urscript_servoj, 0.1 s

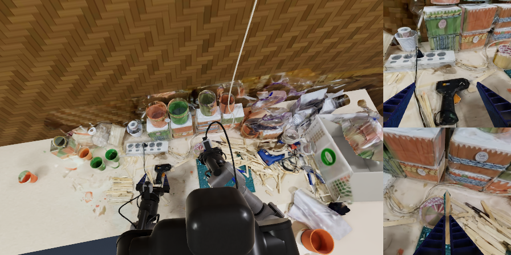R joints -21 -17 32 -117 4 75 -65, 450 -70 140, 74 16 -65, 29 -95 9, 8. L joints 32 15 -13 -116 13 1 94, 335 210 104, 95 -15 -28, -15 -99 2, 103. Camera 53 30 1275, 42 -3 -91, -9 -100 -1
servoj([-0.3625, -0.2935, 0.5599, -2.0399, 0.0677, 1.3057, -1.1374]) # right
rq_move(234) # right
servoj([0.5593, 0.2705, -0.2214, -2.0278, 0.2316, 0.0227, 1.6484]) # left
rq_move(0) # left

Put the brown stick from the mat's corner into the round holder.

servoj([-0.4038, -0.2669, 0.6176, -1.9610, 0.1622, 1.2585, -0.9774]) # right
rq_move(255) # right
